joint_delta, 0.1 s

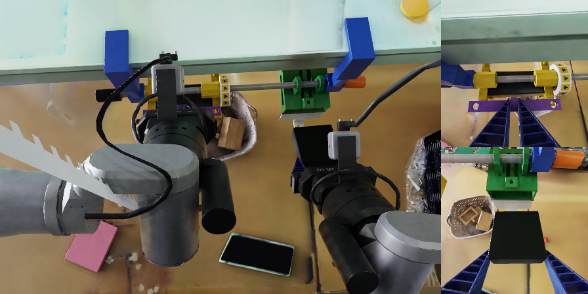R joints -63 -76 38 -146 -59 91 -11, 382 -189 300, 66 5 -75, 7 -100 0, 77. L joints -106 54 -71 -117 64 92 -4, 465 74 360, 70 6 -71, 6 -100 -2, 14. Camera 253 2 924, 24 0 -97, 0 -100 0

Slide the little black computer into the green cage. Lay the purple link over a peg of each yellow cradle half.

R477501487509481513500459 L500500500501501500500486
